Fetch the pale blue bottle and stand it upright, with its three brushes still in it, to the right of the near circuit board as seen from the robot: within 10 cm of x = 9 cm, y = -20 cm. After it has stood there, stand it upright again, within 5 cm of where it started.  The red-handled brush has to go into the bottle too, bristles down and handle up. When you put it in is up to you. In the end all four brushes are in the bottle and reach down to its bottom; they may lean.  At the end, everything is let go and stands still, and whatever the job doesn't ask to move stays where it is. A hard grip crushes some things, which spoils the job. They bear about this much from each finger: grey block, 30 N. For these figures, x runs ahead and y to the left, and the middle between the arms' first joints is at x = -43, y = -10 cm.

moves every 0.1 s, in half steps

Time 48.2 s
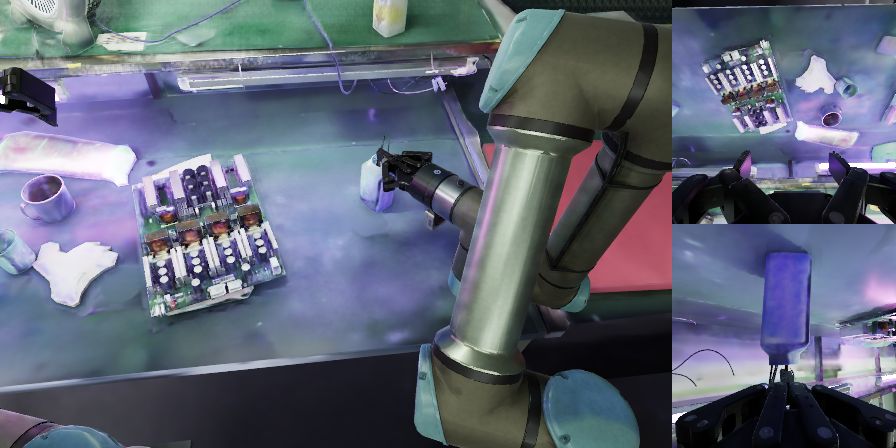C553 R522666421439521577421500438001 L402597364497587549400501492087

R500500498500500500514
R505498493500500500514
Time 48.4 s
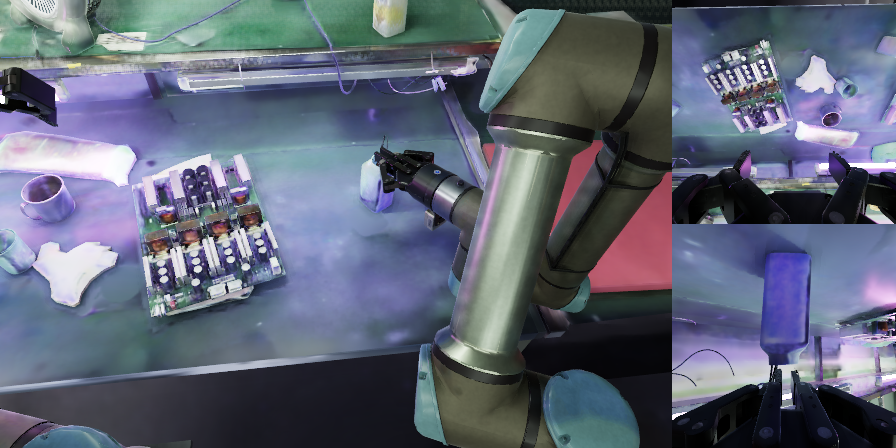C553 R522666421439521577421500438014 L402597364497587549400501492087

R510498489
R520498475
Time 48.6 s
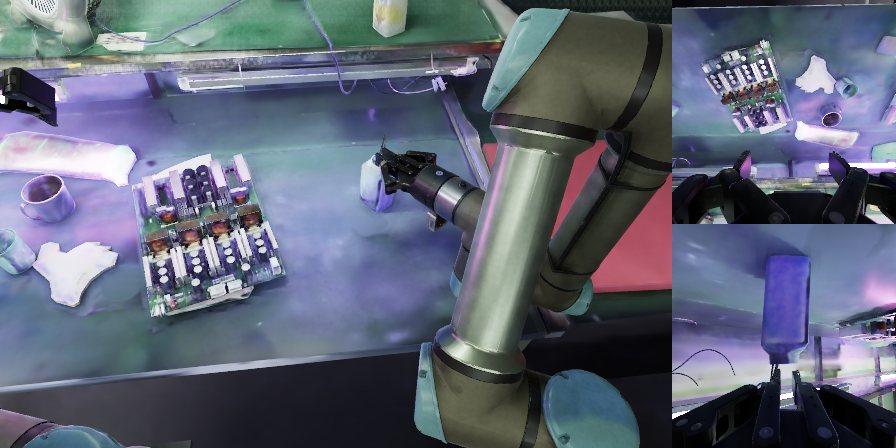C553 R523666420439521577421500438015 L402597364497587549400501492087

R528500466498500498500
R538514453489500494500
